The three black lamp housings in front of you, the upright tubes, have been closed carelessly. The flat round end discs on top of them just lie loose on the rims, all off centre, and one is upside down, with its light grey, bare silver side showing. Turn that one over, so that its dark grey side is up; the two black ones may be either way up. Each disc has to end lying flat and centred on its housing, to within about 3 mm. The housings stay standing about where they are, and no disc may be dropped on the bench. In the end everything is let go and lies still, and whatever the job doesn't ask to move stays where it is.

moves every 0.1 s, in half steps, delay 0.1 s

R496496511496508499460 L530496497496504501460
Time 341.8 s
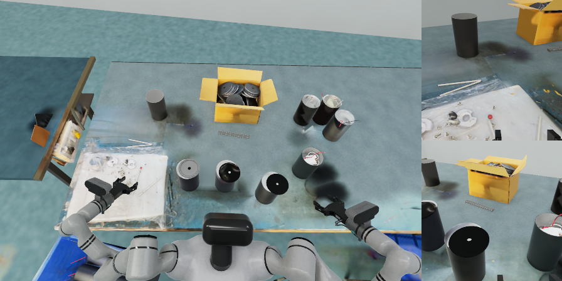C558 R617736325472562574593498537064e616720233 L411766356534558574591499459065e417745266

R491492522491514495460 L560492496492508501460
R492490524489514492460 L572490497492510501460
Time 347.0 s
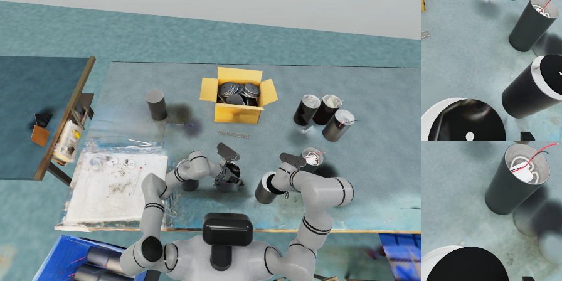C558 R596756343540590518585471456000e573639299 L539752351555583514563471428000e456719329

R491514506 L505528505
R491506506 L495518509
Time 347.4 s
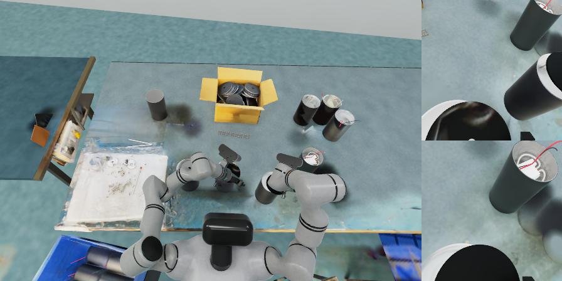C558 R594758344540590518585471457000e571640301 L539756353554583514563471428000e455721328

R485500508 L486506516
R485500508 L486500516
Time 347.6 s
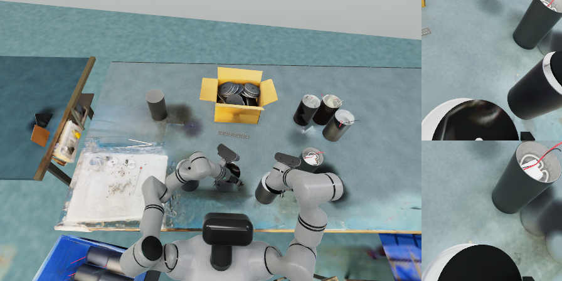C558 R592758345540590518585471457000e570640302 L537758354554583514563471428000e454721328

R489500506 L488498514
R490500504 L489498510
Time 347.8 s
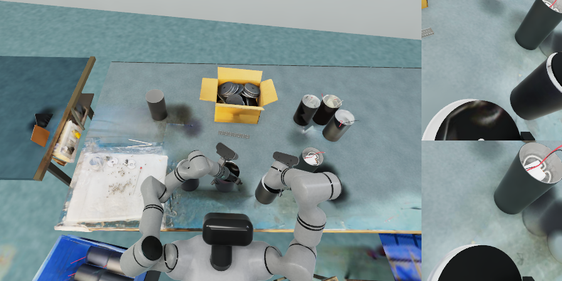C558 R591758346540590518585471457000e569640302 L536758355554583514563471428000e453721328

R494500503 L493500507
R494500503 L493500507
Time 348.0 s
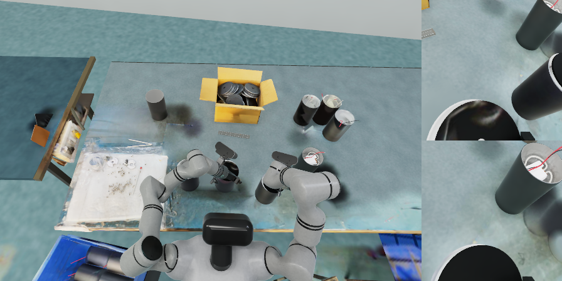C558 R590758346540590518585471457000e569641303 L536758356554583514563471428000e453721328

R492500503 L493500509
R491500506 L491500509
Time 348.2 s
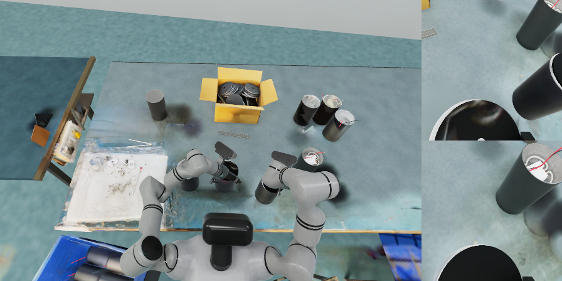C558 R590758346540590518585471457000e568641303 L535758357554583514563471428000e453721328

R493500505 L491500509
R496500503 L495498507
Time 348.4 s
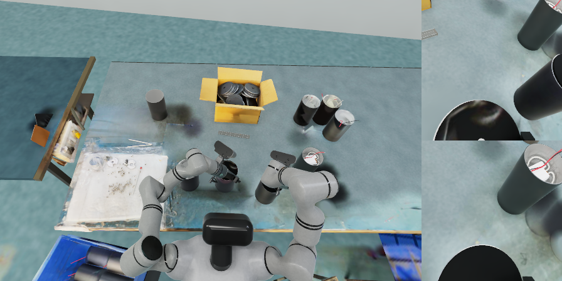C558 R589758347540590518585471457000e568641303 L535758357555583514563471428000e452721328

L495500505
L496500503
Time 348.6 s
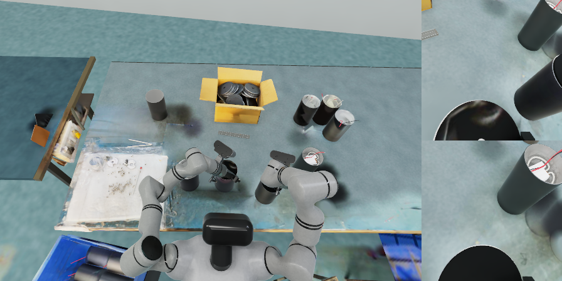C558 R589758347540590518585471457000e568641303 L535758358554583514563471428000e452721328

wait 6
R511494494 L509492491
R522488488 L517484481
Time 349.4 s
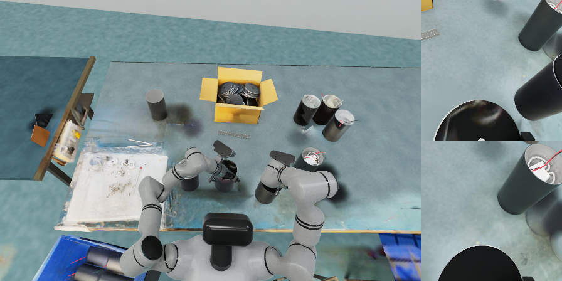C558 R589757347539590518586471457000e569641302 L534757358554583514564471429000e452721328

R509464492500494498500 L509462478499498494500
R486444502502490500500 L493444483496496490500
